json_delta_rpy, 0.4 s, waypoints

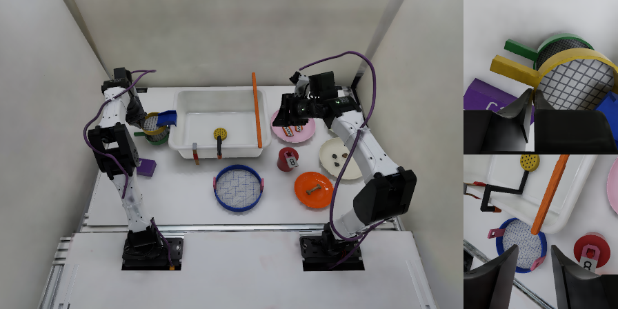R 358 -133 255, 51 55 -66, 37 -83 -41, 39. L 461 397 115, 30 11 -95, 41 -91 3, 4. Camera -201 36 959, 52 0 -85, -1 -100 0

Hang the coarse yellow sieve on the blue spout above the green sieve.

{"right": {"position": {"x": -0.2, "y": 0.3, "z": 0.0}}, "left": {"position": {"x": -1.0, "y": 6.1, "z": -2.0}, "rotation": {"roll": 0.3, "pitch": 0.2, "yaw": 0.6}, "grip": 0.00}}
